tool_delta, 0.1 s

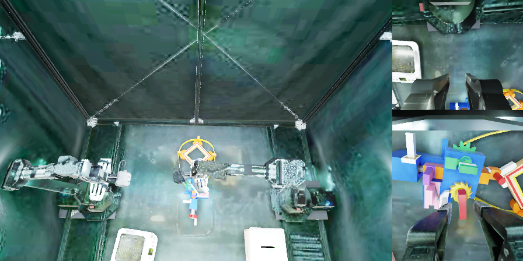R 40 1111 288, -1 100 1, -12 -1 99, 25. L -317 947 231, 12 99 1, 7 -2 100, 21. Camera 1231, 2 90 44, 100 -2 0

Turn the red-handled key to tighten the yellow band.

R500500514501499498499 L498499506500503501501
